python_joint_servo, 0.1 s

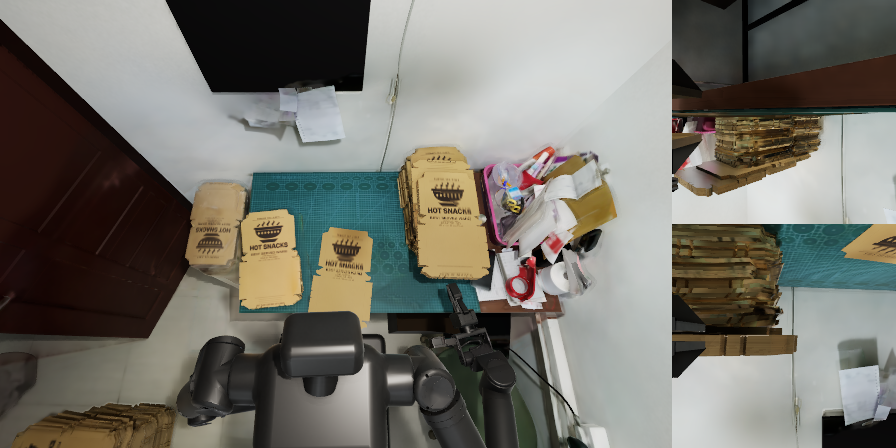R joints 67 -27 -37 -117 54 -27 -32, 237 -407 186, 98 22 1, -1 0 100, 8. L joints 15 33 -76 -95 103 -39 -39, 142 -23 5, 77 -64 1, 0 0 100, 29. Camera 65 -36 1237, 36 1 -93, 0 -100 -1
right.servo_j([1.172, -0.467, -0.638, -2.048, 0.949, -0.470, -0.558])
right.gripper.move(0.008)
left.servo_j([0.270, 0.572, -1.329, -1.663, 1.793, -0.687, -0.683])
left.gripper.move(0.029)

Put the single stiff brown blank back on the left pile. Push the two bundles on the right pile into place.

right.servo_j([1.171, -0.467, -0.637, -2.048, 0.949, -0.470, -0.558])
right.gripper.move(0.007)
left.servo_j([0.263, 0.565, -1.327, -1.658, 1.794, -0.684, -0.680])
left.gripper.move(0.028)
